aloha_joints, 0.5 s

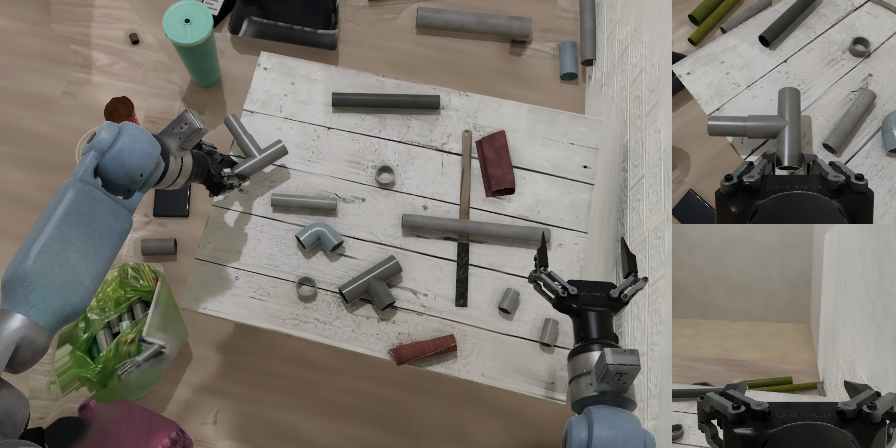R joints -74 80 32 116 8 -24 -6, 536 -207 244, 95 16 -26, 16 -99 0, 104. L joints 27 -47 5 -67 -14 38 44, 588 303 52, 37 -34 -86, -67 -75 0, 29. Camera 124 35 1311, 31 7 -95, 23 -97 0
[0.468, -0.823, 0.081, -1.172, -0.238, 0.664, 0.766, 0.28, -1.296, 1.401, 0.552, 2.020, 0.144, -0.416, -0.109, 1.00]

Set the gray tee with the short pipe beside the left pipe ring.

[0.580, -0.641, 0.072, -1.416, -0.276, 0.626, 0.855, 0.00, -1.296, 1.401, 0.552, 2.020, 0.144, -0.416, -0.109, 1.00]
